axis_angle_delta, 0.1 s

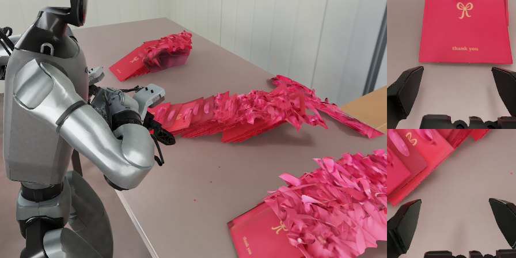R 200 14 63, 59 39 -71, 56 -83 2, 82. L 75 224 27, 79 -24 -56, -28 -96 1, 82. Camera 170 -725 522, 13 85 -52, 99 -15 0

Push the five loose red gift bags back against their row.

right position: 0.1 0.2 -0.6; rotation: -0.71 0.69 -0.11 0.6
left position: 0.3 -0.2 -1.3; rotation: -0.12 -0.45 0.89 0.2
